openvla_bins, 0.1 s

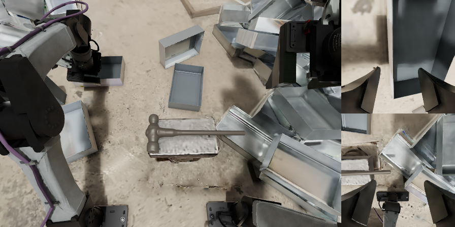R 256 -66 324, -2 -2 100, 100 1 2, 87. L -297 -154 620, -37 20 91, -4 -98 20, 68. Camera 559, 2 -44 -90

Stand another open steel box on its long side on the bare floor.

128 128 128 128 128 128 255 127 129 129 127 128 128 198
